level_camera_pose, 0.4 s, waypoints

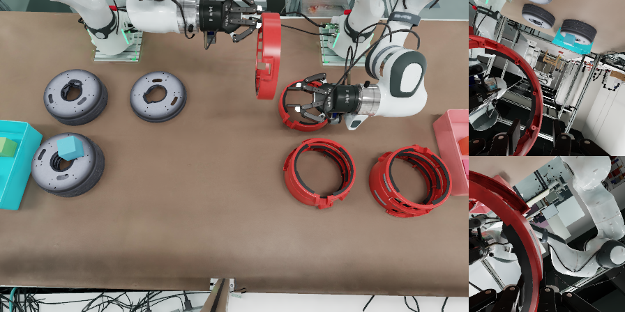R 84 581 588, 100 1 -2, 2 -57 82, 18. L 157 675 403, -100 -1 3, -3 35 -93, 42. Camera 1056, 0 95 33, 100 0 0
R521645397600501498502443582018 L539669351400499503497535407042

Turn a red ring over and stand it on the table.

R521645397600501498502443582000 L523669351400498503496533406042
